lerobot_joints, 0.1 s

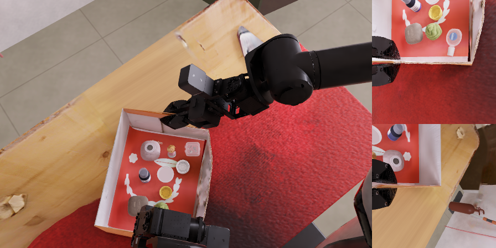R joints -50 -35 74 -96 -65 34 -16, 508 17 96, 51 50 -70, 70 -72 0, 4. L joints -45 59 -92 -132 -66 38 -89, 317 226 96, 25 24 -94, -70 72 0, 4. Camera 167 202 970, 31 -23 -92, -59 -81 0
{"right_j1.pos": -49.8, "right_j2.pos": -34.6, "right_j3.pos": 74.3, "right_j4.pos": -96.0, "right_j5.pos": -64.8, "right_j6.pos": 33.7, "right_j7.pos": -16.4, "right_grip.pos": 4, "left_j1.pos": -45.5, "left_j2.pos": 58.6, "left_j3.pos": -92.1, "left_j4.pos": -131.7, "left_j5.pos": -66.0, "left_j6.pos": 38.2, "left_j7.pos": -88.6, "left_grip.pos": 4}

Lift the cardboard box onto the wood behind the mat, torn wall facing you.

{"right_j1.pos": -50.2, "right_j2.pos": -35.0, "right_j3.pos": 74.0, "right_j4.pos": -96.7, "right_j5.pos": -65.5, "right_j6.pos": 34.3, "right_j7.pos": -16.7, "right_grip.pos": 0, "left_j1.pos": -46.0, "left_j2.pos": 59.4, "left_j3.pos": -91.9, "left_j4.pos": -132.7, "left_j5.pos": -65.6, "left_j6.pos": 37.9, "left_j7.pos": -89.0, "left_grip.pos": 0}
